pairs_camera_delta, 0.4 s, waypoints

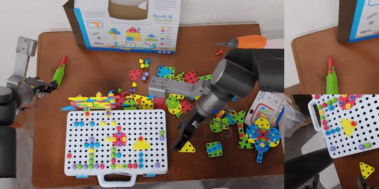R 96 109 903, -35 57 75, 30 -69 66, 62. L -300 -41 1059, 14 -25 96, 97 24 -8, 50. Camera 1089, 0 -34 -94

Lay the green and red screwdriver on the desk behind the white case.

done
